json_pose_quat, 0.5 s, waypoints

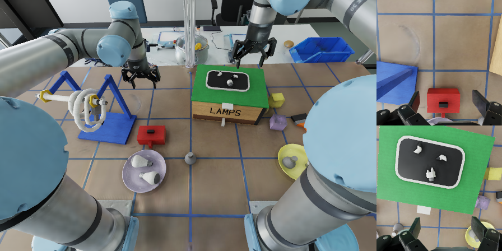R 566 -230 323, -8 -1 -100, 6 -100 1, 88. L 549 208 233, 3 4 -100, 2 -100 -4, 88. Camera 1 -5 750, 55 3 -83, 1 -100 -2
{"right": {"position": [0.566, -0.230, 0.323], "rotation": [0.006, 0.999, 0.031, -0.039], "gripper": 0.088}, "left": {"position": [0.549, 0.208, 0.233], "rotation": [0.018, -1.000, -0.011, -0.014], "gripper": 0.088}}

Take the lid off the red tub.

{"left": {"position": [0.423, 0.201, 0.117], "rotation": [-0.001, -1.000, -0.003, 0.000]}}
